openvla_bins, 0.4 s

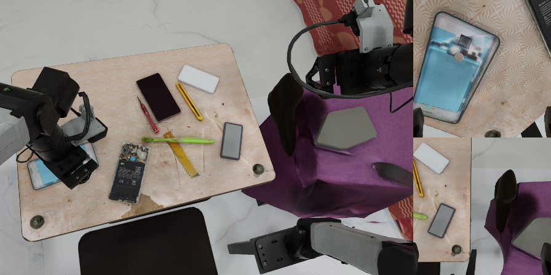R 232 -115 521, -23 -14 96, 96 -20 20, 98. L -298 55 630, -14 40 91, 75 64 -17, 97. Camera 728, 14 -36 -92

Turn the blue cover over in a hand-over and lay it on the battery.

128 128 128 128 128 128 255 94 127 143 122 145 170 253
